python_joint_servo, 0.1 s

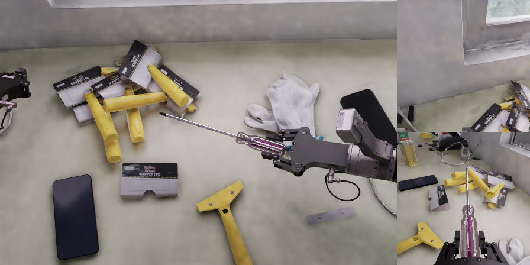R joints 0 42 -16 -90 28 -3 55, 404 -127 99, 33 90 -27, 94 -34 2, 29. L joints -20 57 25 -94 -60 36 3, 569 339 141, 80 -19 -57, -24 -97 -1, 0. Camera 115 30 837, 41 -3 -91, -7 -100 0
right.servo_j([0.002, 0.735, -0.272, -1.565, 0.489, -0.052, 0.967])
right.gripper.move(0.029)
left.servo_j([-0.353, 0.999, 0.442, -1.639, -1.055, 0.620, 0.050])
left.gripper.move(0.000)

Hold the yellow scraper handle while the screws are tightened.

right.servo_j([-0.137, 0.755, -0.155, -1.557, 0.457, -0.081, 0.964])
right.gripper.move(0.000)
